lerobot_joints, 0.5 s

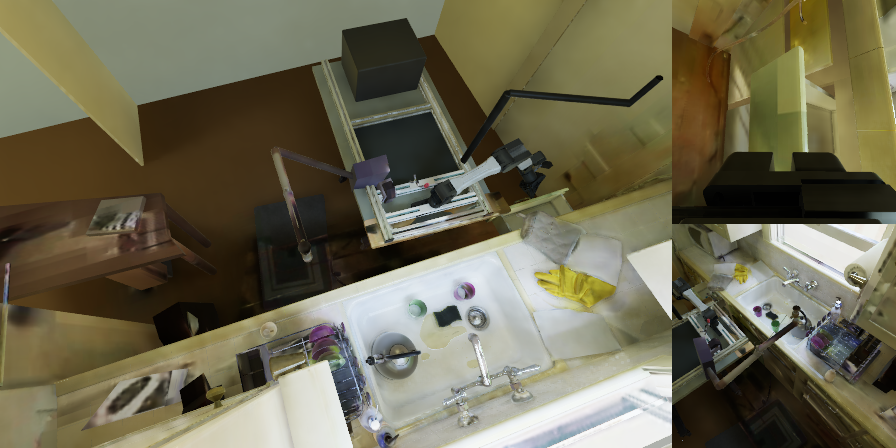R joints 96 160 109 -4 44 -21, 73 553 -106, 65 48 -58, 67 -2 74, 0. Camera 452 -618 1313, -36 12 -93, 31 95 0
{"j1.pos": 96.0, "j2.pos": 160.0, "j3.pos": 109.4, "j4.pos": -4.3, "j5.pos": 44.5, "j6.pos": -20.7, "grip.pos": 0}

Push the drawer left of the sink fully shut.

{"j1.pos": 81.2, "j2.pos": 160.9, "j3.pos": 106.7, "j4.pos": 4.6, "j5.pos": 38.2, "j6.pos": -36.1, "grip.pos": 0}
